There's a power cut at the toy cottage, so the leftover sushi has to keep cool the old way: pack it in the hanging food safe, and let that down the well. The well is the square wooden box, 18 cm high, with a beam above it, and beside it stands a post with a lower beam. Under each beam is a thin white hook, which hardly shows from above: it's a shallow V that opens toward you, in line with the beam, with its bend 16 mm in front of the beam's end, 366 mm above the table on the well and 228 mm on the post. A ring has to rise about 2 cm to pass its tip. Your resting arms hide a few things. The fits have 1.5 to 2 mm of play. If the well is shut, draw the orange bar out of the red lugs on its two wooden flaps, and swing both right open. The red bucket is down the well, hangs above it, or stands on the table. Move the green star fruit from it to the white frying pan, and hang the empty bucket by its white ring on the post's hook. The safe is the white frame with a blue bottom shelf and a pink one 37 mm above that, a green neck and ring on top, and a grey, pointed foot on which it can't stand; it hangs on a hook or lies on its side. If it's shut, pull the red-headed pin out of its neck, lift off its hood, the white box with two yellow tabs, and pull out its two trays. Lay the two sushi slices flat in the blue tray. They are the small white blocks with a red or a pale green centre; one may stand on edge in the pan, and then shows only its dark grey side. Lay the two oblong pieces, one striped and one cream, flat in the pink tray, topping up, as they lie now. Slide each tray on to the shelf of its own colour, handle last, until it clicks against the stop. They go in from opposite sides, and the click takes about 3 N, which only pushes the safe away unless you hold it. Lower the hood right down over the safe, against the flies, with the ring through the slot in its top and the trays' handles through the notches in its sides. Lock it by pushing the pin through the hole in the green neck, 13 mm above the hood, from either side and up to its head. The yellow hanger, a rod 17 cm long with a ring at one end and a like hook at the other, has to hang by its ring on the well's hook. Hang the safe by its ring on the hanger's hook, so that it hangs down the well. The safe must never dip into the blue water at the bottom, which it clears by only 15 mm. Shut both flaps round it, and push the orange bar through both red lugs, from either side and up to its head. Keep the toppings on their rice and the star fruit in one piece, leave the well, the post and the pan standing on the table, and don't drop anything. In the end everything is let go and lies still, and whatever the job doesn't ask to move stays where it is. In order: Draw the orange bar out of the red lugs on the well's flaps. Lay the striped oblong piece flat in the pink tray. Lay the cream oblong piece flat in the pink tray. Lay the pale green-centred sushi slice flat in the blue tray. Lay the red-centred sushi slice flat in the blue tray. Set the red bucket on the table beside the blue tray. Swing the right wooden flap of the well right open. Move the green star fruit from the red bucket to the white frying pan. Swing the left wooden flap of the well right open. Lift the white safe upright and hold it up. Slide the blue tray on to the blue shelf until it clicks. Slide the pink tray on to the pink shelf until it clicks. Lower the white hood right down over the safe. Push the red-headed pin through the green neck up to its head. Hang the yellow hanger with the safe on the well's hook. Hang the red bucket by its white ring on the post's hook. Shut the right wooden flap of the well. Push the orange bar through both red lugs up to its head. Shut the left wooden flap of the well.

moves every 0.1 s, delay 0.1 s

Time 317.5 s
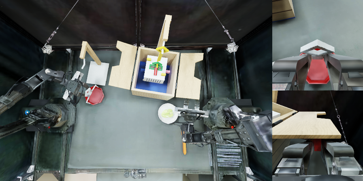C580 R567675279517499599408535516012 L436691278564571471541499591020

L500503496
L500503496
L499503496
L500503496
L500503496
L500503496
L500503496
L500503496
L500503496
L500503496
R499494500498500492500 L500489492
R499488500497500485500 L500476488
R498485500496500481500 L507472487499495500500
R498485500496500480500 L513475487499488500500
R495482501496500476500 L514483490499483500500
R494480501495501473500 L513490494500481499500
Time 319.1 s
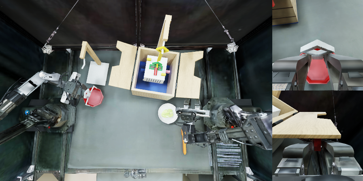C580 R567671279515499599417554514012 L438683275566571476533501594020

R490478501494501469500 L508496496500480500500
R487477502494501466500 L504498497500480501500
R484478503494501465500 L498499499500480501500
R482480503493502465500 L494498501500480501500
R479482504493502465500 L490499504500479501500
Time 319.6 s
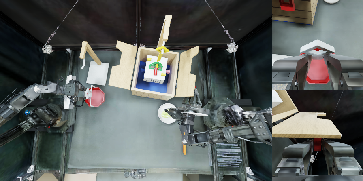C580 R563661280514498599455589508012 L441678275571571499501500600020

R477484504493501465500 L489499506501479501500
R475487504493501465500 L489498510501480501500
R474490504494501465500 L489498512502480502500
R473494505494501465500 L491496516502480502500
R472496505494501464500 L493493517503481501500
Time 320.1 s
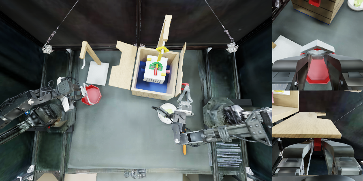C580 R552654282513500599517599498012 L435675278566571525462502593020

R472500505493502464500 L495494520503480502500
R472503505493502464500 L497493521504480502500
R472506505493501464500 L499493522504481502500
R473509504493501464500 L500493523504481503500
R475512505493501464500 L502492523504481503500
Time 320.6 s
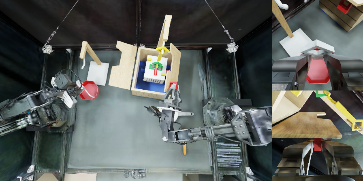C580 R541654284514500599564576491012 L432673285554572543435503576020

R476515504493501464500 L505492521504481503500
R479516503494501467500 L507491518504482503500
R484516503495501470500 L507491515504482502500
R487515502495501475500 L506490509505481502500
R489514501495501478500 L505491504504481503500
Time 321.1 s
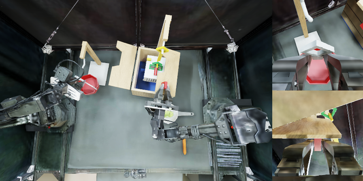C580 R531661285514501599595527487012 L432670293534572561411502546020

R491514501495501479500 L504491497504482503500
R492514501496501479500 L502491494504481503500
R495509501497502487500 L502493503503483502500
R498504500498502495500 L503495514503485502500
L504497526503491501500
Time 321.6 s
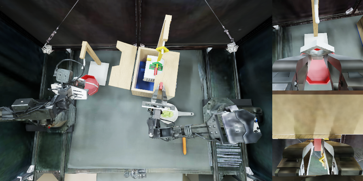C580 R528666286514501599599500486012 L432667292513572568402501518020

L506500531503497501500
L506500523
L504499512
L504498505502502501500
L504497504503502501500
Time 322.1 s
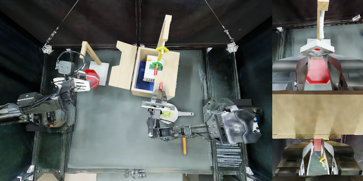C580 R528666286516501599599499484012 L432667300508571569401501511020

L504497504503502501500
L503498503
L503498503
L503499503
L502498504
L503498503
L503498503
L503499503
L503499503
L502498503
L503499503
L504501508502503501500
L506503512502505501500
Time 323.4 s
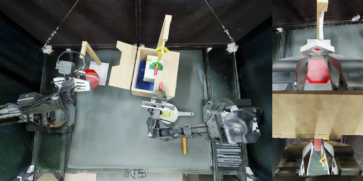C580 R528666286516501599599498484012 L432667300508571570401501511020

L506502515502504501500
L505502515501502501500
L505502515
L504503516
L504504516
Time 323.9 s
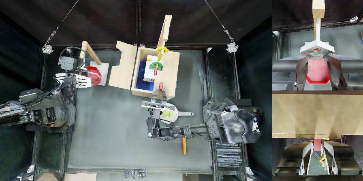C580 R528666286516501599599498484012 L434668305511571569401501514020

L504504515
L503503511502501501500
L503503508502502501500
L501505508502501502500
L500506508502501502500
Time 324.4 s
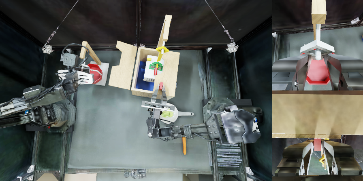C580 R528666286516501599599498484012 L435670309511571569401502514020

L499506507502501502500
L500507505
L500509504501501501500
L500506504
L499504503
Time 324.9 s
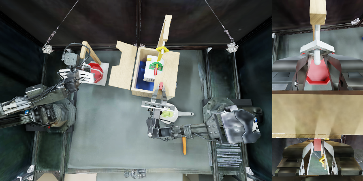C580 R528666286516501599599498484012 L435672310512571569401503514020

L499503502
L499503502
L499503502
L499503502
L499503502
L499503502
L499502501
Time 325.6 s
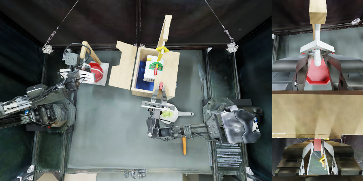C580 R528666286516501599599498484012 L435673311512571570401502515020

hold
hold
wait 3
R499500500500499500531 L500501501500500500525
R500500500500499500531 L500500501500499500525
R501498499501500501520 L500500500500500500516
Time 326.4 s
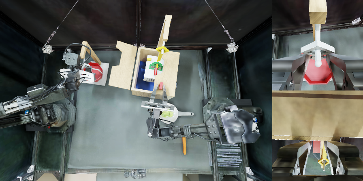C580 R527667286515503599599497485030 L435673311512570570401501515035

R501496498
R499496489
R497497479 L501500499
R496497467500500501500 L501496496
R496496461 L501492492500501499500
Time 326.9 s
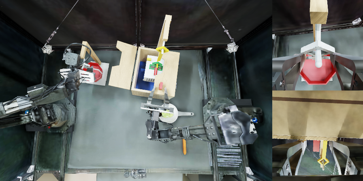C580 R527668282516503599599495484042 L435673311511570570401501515043

R504497464494500502500 L501489488
R512500470488501501500 L502487484
R518502473483502501500 L502487480500501500500
R521503474481502501500 L501487478
R524506472478502500500 L502492475501500504500
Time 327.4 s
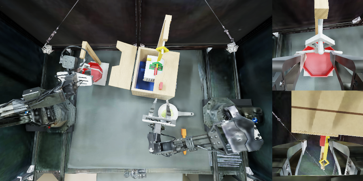C580 R530672268517519597598489485042 L433670306510571570401500514043

R527509471477502499500 L502497473503500508500
R530510467475501498500 L502505471508500513500
R531511464474500498500 L502511470511500516500
R532513463473499498500 L505509472516501516500
R532514462472499498500 L506506475520502514500
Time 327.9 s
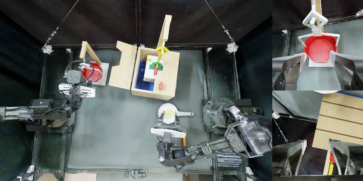C580 R540678254520553582597478490042 L434671294498565576402484511043

R532517466471500498500 L515498479523504509500
R532519468471500499500 L521494481523505507500
R530522473472500500500 L530494483523506505500
R529523477473501501500 L538493484522507502500
R527525480473502501500 L542495482521508500500
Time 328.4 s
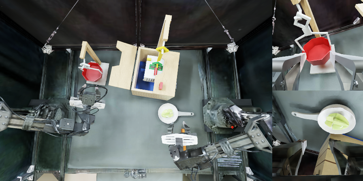C580 R553688239521583552596473504042 L443672286495536593406467508043

R526525483474503502500 L545496480520509498500
R524526486475505504500 L544499477519511498500
R522526486476506505500 L543502475518511497500
R520525487476508508500 L537503486515510497500
R518524486476510511500 L531503498512508497500
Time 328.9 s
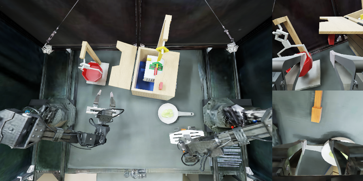C580 R562700231517597515598481512042 L462673279510508599407464512043

R514519487478512513500 L521501509507505497500
R511516488480512514500 L512498518503501498500
R507510493488509509500 L506496513
R506505498495507503500 L502495506
R506503500499504499500 L501495500
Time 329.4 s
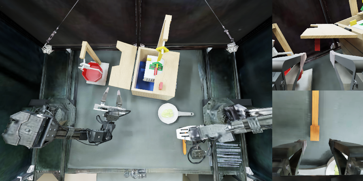C580 R565706226498599486600502504042 L469675283515500599408464514043

R506503501500503498500 L501495498
R505502501500503498500 L500495498
R506502501500503498500 L500495498
R506502500500503498500 L500495498
R505502501500503498500 L500495498
R506503501500503498500 L500495498
R506502501500503498500 L500495498
R506502501500502498500 L500495498
R506502501500503498500 L499495499
R506502501500503498500 L499496499
R506502501500502497500 L500495498
R506503501500503497500 L499496499
R505502501500503498500 L499496499
R505502501500503498500 L499496498
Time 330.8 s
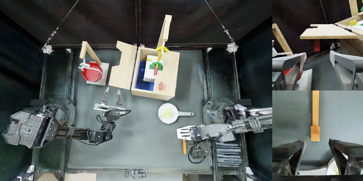C580 R565706226498599485600503503042 L469675283515500599408464514043

R505503501500502498500 L500495499
R508514498500504496500 L501492508500500497500
R511524496500504494500 L503489516501500496500
R512522497500504494500 L502489516500500496500
R510519497500503496500 L500492518
R508518497500502497500 L501494517
R508515498 L499495515
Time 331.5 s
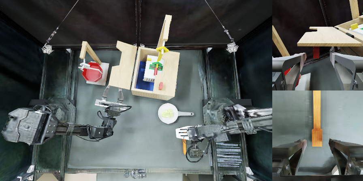C580 R566713225500599485600500501042 L471674288517500599407466515043

R509514498 L499495513
R510514498500501497500 L499494511
R509513498500501497500 L499494511
R509511499501501497500 L498494509
R509507500501502497500 L498494505
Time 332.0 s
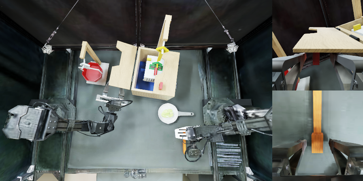C580 R566717225500599485600500501042 L472674293517500599407466515043

R509505500501502497500 L497494502
R506502501500502498500 L497497502
R503500501500502499500 L497499502501499500500
R501498501500502500500 L497502502500499501500
R500497501500502501500 L497502502
R500498501 L497501502
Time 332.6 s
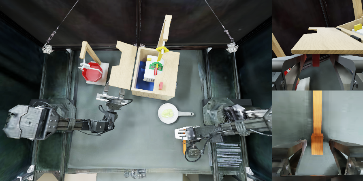C580 R566718224500599485600501502042 L472674294517500599407466515043

L497500501
R503500501 L497499501
R503500501 L497499501
R503500501 L496499501
R503500501 L497499501
R504500502 L497499501
R503500501 L498498500
R503500501 L497498501
R503500501 L497498500
R503500501 L497498500
R504500501 L497499501
R503500501 L497499500
R503500501500502499494 L497498500501499500494
R503500501500502499494 L497499500500499500494
R503500501500502499487 L497498501500499500487
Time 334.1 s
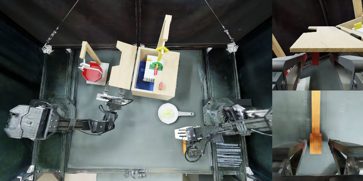C580 R565718224498599485600502502040 L472674294516500599408465515042

R504500501500502498487 L497497501500499500487
R504500501500502498487 L497498501500499500487
R503500501500502499487 L497498500500500500487
R502500501500502499488 L497497501501499499487
R503500501500503499489 L498497500500500499489
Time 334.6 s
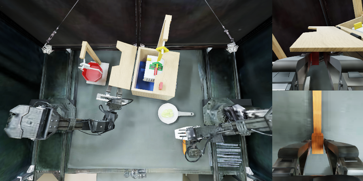C580 R566718224499599485600502503021 L471675295516500599408465515018

R502500501500503499494 L499498500500500500491
R503500501500502499494 L500498500500500499493
R502500501500502499494 L500498500500501499495
R503500501500503499504 L500498500500501499495
R503500501 L501498499500501499504
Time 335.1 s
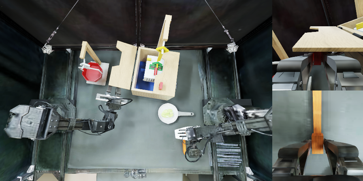C580 R565718224499599485600502503021 L471674295515499599407465514012

R503500501
R504501501 L500498500
R503500501 L500498500
R503500501
R504500501 L500498500
R504501501 L500498500
R503500501 L500498500
R504500501 L500498500
R503500501
R503500501
R504500501 L500498500
R503500501 L500498500
R504501501500503498500
R503500501
R504501501500502498500
R504501501 L500492500501500507500
R503500501500503499500 L500487500502500515500
R503500501500503499500 L502483500503500520500
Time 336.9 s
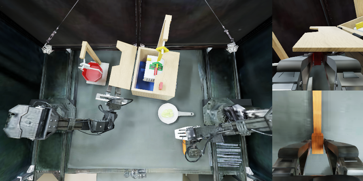C580 R565718224498599485600502503021 L471673295516499599409460514012

R503500501500503499500 L503483499503500520500
R504501501500503498500 L504481499504499523500
R503500501500503498500 L506478499505499526500
R503500501500503498500 L509477498505499531500
R503501501500503499500 L512475498505499533500
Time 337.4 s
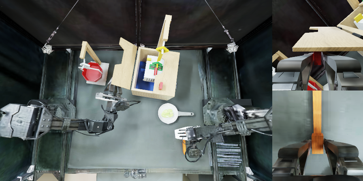C580 R565718224498599485600502503021 L473665294516499599432428511012

R502500500 L515477497506499535500
R503501501500503499500 L517478496506499534500
R504501501500503498500 L520481496505499535500
R504500501 L521483496505498535500
R504500501500503498500 L523486495506498534500
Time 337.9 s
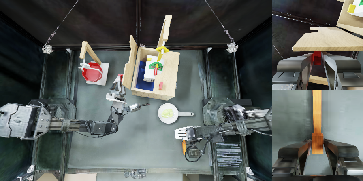C580 R565718224498599485600502503021 L481656293517499598483401502012

R503500501 L525489495506498534500
R503501501500503499500 L525492495506498534500
R503501501 L526495494506498535500
R503500501500503499500 L526499494505498534500
R504501501500502498500 L526501495505498534500
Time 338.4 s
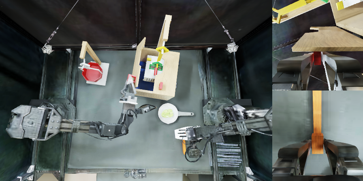C580 R565718224498599485600502503021 L493653291517499599541409492012

R504500501500503498500 L525504495505498534500
R504501501500503498500 L524506495506498534500
R503500501500503499500 L523510496506499534500
R504501501500503498500 L522512495505499534500
R503500501500503498500 L518513496505498531500
